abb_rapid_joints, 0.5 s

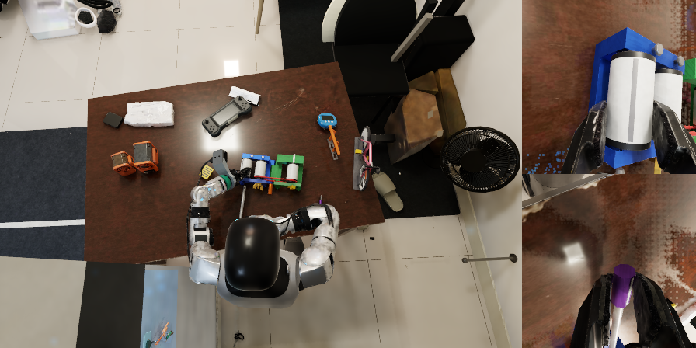R joints -63 -25 87 -30 -44 22 58, 143 77 42, 9 51 -85, 10 85 52, 16. L joints -35 21 6 6 -77 66 24, 349 67 46, 57 -55 -61, -8 -77 63, 40. Camera 1 -12 1078, 31 2 -95, 1 -100 -1
T_ROB_R: MoveAbsJ [-63.1,-25.4,86.7,-30.2,-44.2,22.0,58.3], vmax, fine, tool0;
T_ROB_R: g_MoveTo 16.4;
T_ROB_L: MoveAbsJ [-34.6,21.3,6.4,6.2,-77.4,65.8,23.8], vmax, fine, tool0;
T_ROB_L: g_MoveTo 39.5;

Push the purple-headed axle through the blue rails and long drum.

T_ROB_R: MoveAbsJ [-63.4,-25.1,86.8,-30.5,-44.7,21.6,58.0], vmax, fine, tool0;
T_ROB_R: g_MoveTo 0.0;
T_ROB_L: MoveAbsJ [-34.7,21.5,6.3,6.6,-77.0,66.0,23.8], vmax, fine, tool0;
T_ROB_L: g_MoveTo 0.0;
